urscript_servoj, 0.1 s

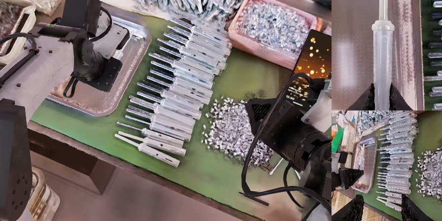R joints 1 85 67 -31 -42 22, 377 -51 214, 48 68 -56, 13 -68 -72, 40. L joints 16 104 71 -37 6 16, 392 264 61, 34 -1 -94, -3 -100 0, 15. Camera 74 -32 813, 36 18 -91, 44 -90 0
servoj([0.0163, 1.4797, 1.1622, -0.5360, -0.7375, 0.3858]) # right
rq_move(147) # right
servoj([0.2790, 1.8161, 1.2322, -0.6420, 0.0984, 0.2820]) # left
rq_move(215) # left

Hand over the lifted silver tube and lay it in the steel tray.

servoj([-0.0226, 1.4524, 1.2254, -0.8453, -0.5779, 0.1679]) # right
rq_move(146) # right
servoj([0.2738, 1.8964, 1.2460, -0.6107, 0.0429, 0.2957]) # left
rq_move(255) # left
